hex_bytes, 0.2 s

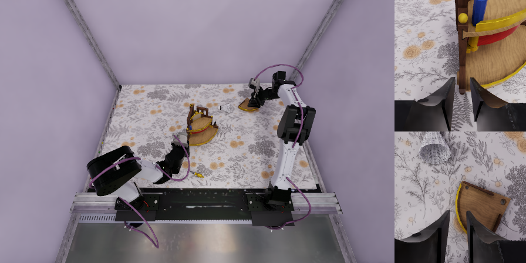R 292 776 653, -71 62 34, 40 -5 92, 23. L -75 785 404, 23 22 95, 97 0 -24, 21. Camera 858, -2 86 51, 100 2 0

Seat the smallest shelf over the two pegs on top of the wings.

8098017F6800800800B62800800800800800800C05
